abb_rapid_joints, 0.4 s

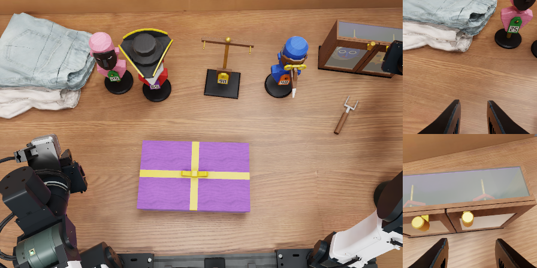R joints -25 106 83 -21 -7 -7, 475 -452 196, 71 -20 -67, -27 -96 0, 37. L joints 25 34 33 -34 12 8, 234 321 205, 81 15 -57, 19 -98 1, 22. Camera 34 33 899, 33 -1 -94, -2 -100 0
T_ROB_R: MoveAbsJ [-25.3,105.6,83.3,-20.6,-7.3,-6.7], vmax, fine, tool0;
T_ROB_R: g_MoveTo 36.6;
T_ROB_L: MoveAbsJ [25.3,34.4,33.2,-34.4,11.6,8.1], vmax, fine, tool0;
T_ROB_L: g_MoveTo 21.8;

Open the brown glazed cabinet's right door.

T_ROB_R: MoveAbsJ [-24.8,106.5,83.7,-19.6,-6.7,-5.5], vmax, fine, tool0;
T_ROB_R: g_MoveTo 37.5;
